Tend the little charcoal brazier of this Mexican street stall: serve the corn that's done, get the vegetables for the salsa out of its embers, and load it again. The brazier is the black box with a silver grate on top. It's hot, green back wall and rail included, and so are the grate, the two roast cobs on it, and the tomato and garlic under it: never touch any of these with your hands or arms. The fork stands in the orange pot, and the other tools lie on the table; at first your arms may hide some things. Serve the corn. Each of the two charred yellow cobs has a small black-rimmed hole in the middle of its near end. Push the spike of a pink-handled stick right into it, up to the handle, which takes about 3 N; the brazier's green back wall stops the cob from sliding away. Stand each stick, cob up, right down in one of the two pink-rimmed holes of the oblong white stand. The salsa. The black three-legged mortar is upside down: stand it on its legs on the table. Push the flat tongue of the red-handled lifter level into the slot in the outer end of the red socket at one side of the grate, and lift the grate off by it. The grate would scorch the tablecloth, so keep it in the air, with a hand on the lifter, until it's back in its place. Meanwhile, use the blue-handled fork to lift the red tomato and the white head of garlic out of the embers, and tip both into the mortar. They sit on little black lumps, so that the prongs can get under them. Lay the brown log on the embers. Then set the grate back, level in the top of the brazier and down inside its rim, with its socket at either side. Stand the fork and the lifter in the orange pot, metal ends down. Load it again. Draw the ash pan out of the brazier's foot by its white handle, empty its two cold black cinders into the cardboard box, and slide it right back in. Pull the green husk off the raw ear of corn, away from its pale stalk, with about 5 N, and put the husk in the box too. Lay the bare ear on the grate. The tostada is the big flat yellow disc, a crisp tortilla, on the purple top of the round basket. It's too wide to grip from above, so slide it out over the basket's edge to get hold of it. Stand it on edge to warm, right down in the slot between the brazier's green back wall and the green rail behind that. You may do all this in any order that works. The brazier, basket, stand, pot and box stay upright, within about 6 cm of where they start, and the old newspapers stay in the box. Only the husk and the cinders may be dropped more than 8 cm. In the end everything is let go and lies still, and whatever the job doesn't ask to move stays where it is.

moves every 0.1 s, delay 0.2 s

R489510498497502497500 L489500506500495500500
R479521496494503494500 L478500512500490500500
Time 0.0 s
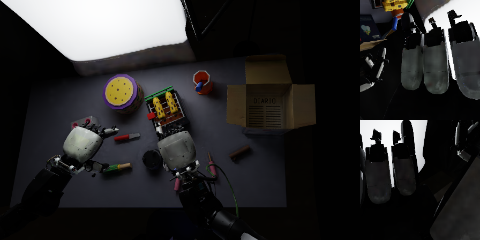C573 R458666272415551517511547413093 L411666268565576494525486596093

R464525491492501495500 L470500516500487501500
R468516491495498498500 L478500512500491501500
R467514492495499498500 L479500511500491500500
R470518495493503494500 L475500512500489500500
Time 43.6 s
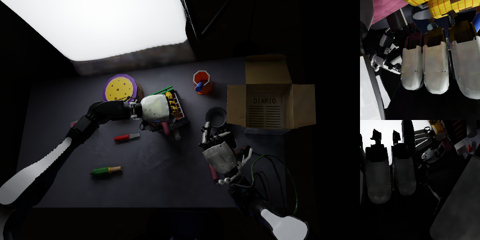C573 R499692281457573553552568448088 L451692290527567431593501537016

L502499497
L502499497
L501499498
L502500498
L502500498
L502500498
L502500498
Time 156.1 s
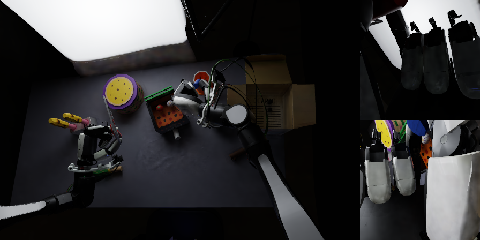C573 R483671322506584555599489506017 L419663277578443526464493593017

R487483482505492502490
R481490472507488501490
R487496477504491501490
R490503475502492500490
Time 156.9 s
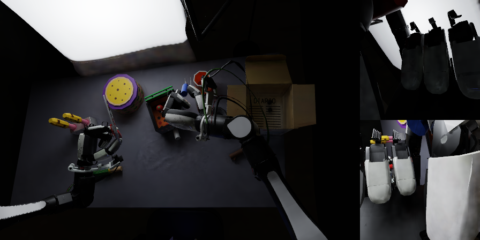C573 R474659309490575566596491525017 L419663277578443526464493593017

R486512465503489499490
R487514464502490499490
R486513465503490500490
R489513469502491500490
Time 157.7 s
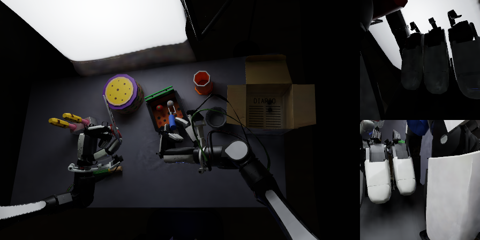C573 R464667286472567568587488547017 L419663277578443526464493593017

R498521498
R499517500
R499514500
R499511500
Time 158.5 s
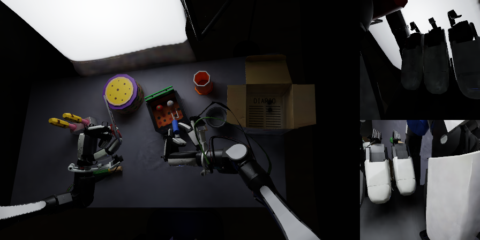C573 R465678285472568568587488548017 L419663277578443526464493593017

R499505500
hold
hold
hold
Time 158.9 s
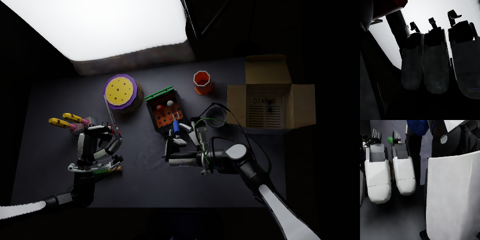C573 R465680284472568568587488548017 L419663277578443526464493593017

hold
R500500503501499501490
R499501505503498502490
R498501507
R496502508
R495500511
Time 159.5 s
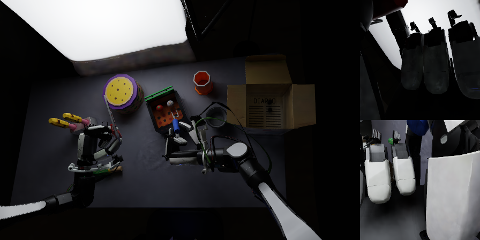C573 R464680286470566569587488548017 L419663277578443526464493593017

R494499514
R493498515
R493499515
R493499513
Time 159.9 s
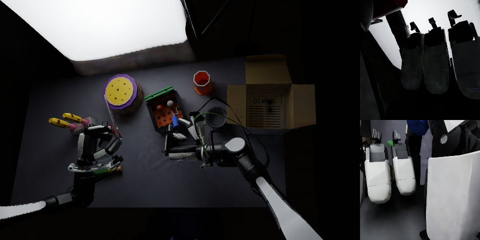C573 R463682290471567569587488549017 L419663277578443526464493593017

R493498513
R496496507501500501490
R499494501503500502490
R501493497504500502490
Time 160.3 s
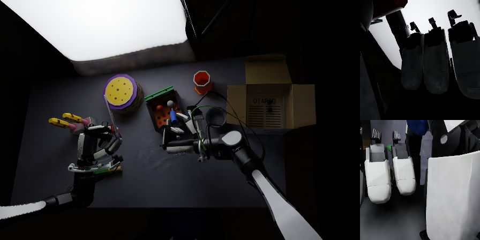C573 R461682294471566569587488549017 L419663277578443526464493593017

R502494495503500501490
R503491492505500501490
R504486491508500503490
R506482488510500504490
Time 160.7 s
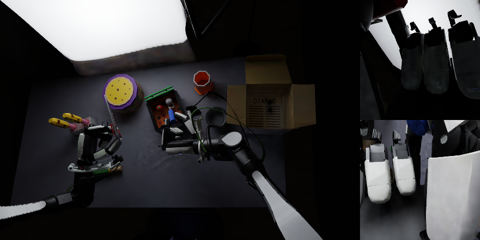C573 R461679294468561572587488548017 L419663277578443526464493593017

R507481486510500504490
R505488490506500502490
R503496494
R501499498
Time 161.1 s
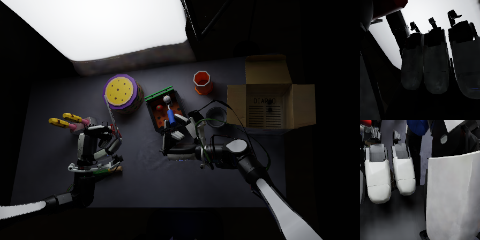C573 R463672290466549580588486546017 L419663277578443526464493593017

hold
hold
hold
R501496499
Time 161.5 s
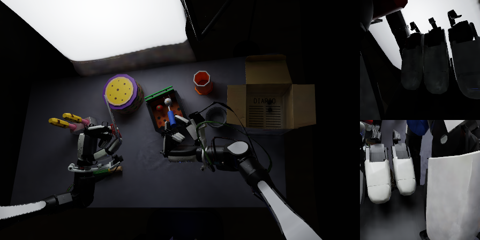C573 R463672290466549580588486546017 L419663277578443526464493593017

R502494498
R514494493500504501490
R524494488501508502490
R533500481500510500490
R535504476499510498490
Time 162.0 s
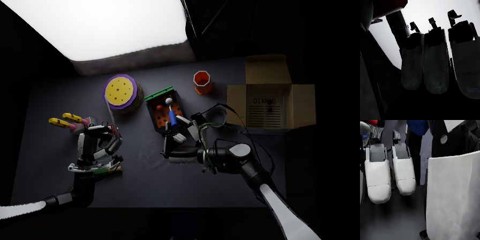C573 R466669289467547582590488543017 L419663277578443526464493593017

R528504479499508498490
R527506478498510499490
R529507477497513500490
R523509477496510499490
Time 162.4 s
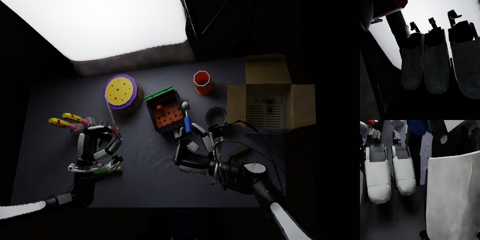C573 R478669283480546587595487529017 L419663277578443526464493593017

R521511476496510498490
R524512475497514499490
R518511479497510499490
R509510483494506500490
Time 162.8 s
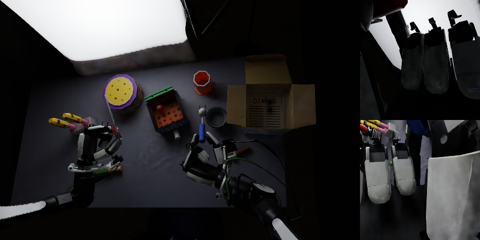C573 R489672276497547588599487511017 L419663277578443526464493593017

R509505489493507500490
R507498500489505501490
R503495508484501501490
R504487516487500501490
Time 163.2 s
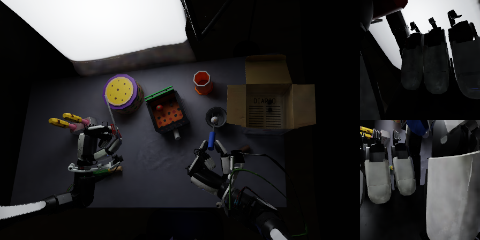C573 R494675272506553585599487501017 L419663277578443526464493593017

R507482520491501500490
R508484520492501500490
R507485520493502501490
R507487519494502501490
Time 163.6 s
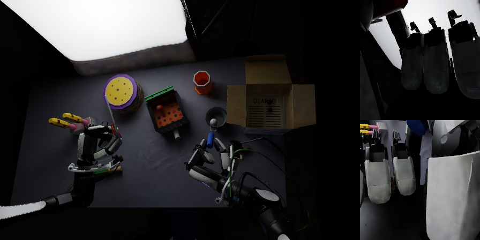C573 R493675273503574567599490506017 L419663277578443526464493593017

R506488518494502501490
R505488518494502501490
R504488518494502502490
R503488519494501503490
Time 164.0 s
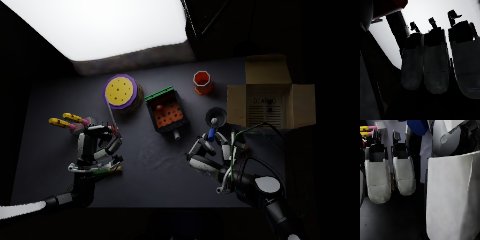C573 R494673277503582557599491507017 L419663277578443526464493593017

R501489519494500503490
R500490518494500503490
R499491516494500503490
R498492514495500502490
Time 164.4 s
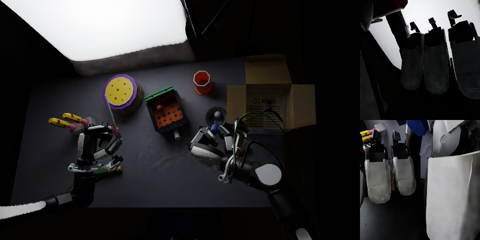C573 R496672282504589546600492506017 L419663277578443526464493593017

R498493512496500502490
R498494511496500502490
R499496511495500502490
R499496510496499502490
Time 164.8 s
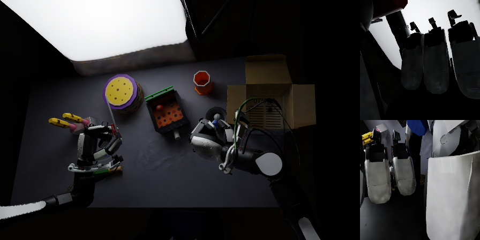C573 R497670286503593536600494506017 L419663277578443526464493593017

R498496508
R498498504
R498499502
hold
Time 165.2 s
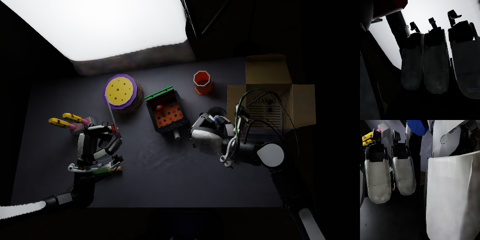C573 R497669289501595532600496507017 L419663277578443526464493593017

hold
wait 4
R498490493
R496480486
R494481489
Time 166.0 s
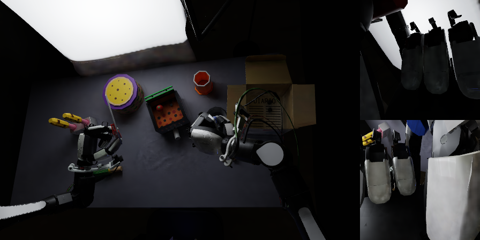C573 R497668289502595531600496507017 L419663277578443526464493593017

R495489495
R499498499
R501499499
hold
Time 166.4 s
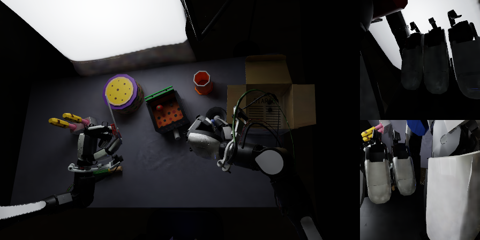C573 R495664285501595531600497508017 L419663277578443526464493593017

hold
hold
hold
hold
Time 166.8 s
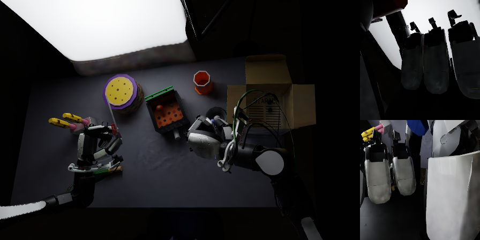C573 R495664285501595532600496507017 L419663277578443526464493593017

R487497501506496500490
R475493503512491501490
R466494501513488501490
R464498499513487500490
R461501497513487501490
R460504495511487501490
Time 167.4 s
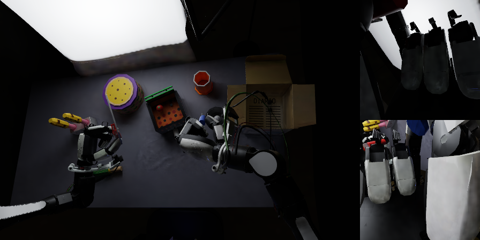C573 R488660287496589545599497516017 L419663277578443526464493593017

R473507495506492499490
R472509495506492499490
R467509495509490500490
R470512494506491500490
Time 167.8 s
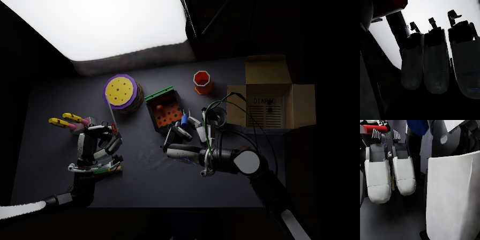C573 R474659286485579559595494531017 L419663277578443526464493593017

R469516491505491500490
R467518490507490501490
R467520489507490500490
R473523489504492500490
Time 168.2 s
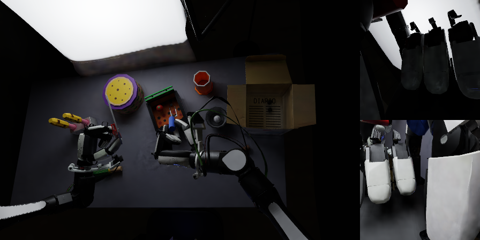C573 R464661284477570567591491541017 L419663277578443526464493593017

R480523492502495500490
R490527495
R496527498
R500524500
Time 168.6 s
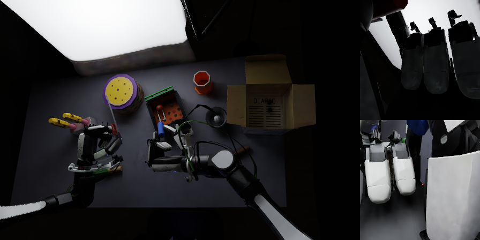C573 R455668280470565570587489548017 L419663277578443526464493593017

R500520500
R500516500
R500513499
R500512499
